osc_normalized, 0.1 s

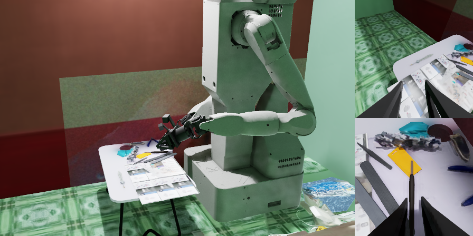R 331 -175 33, 67 -20 -71, -28 -96 1, 23. L 454 213 235, 71 -49 -51, -57 -82 -1, 37. Camera 894 1714 926, -31 -89 -34, -94 33 0

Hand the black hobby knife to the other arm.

[0.001, -0.003, -0.036, 0.000, 0.000, 0.000, 0.50, 0.000, -0.076, -0.065, 0.028, 0.044, -0.174, 0.43]
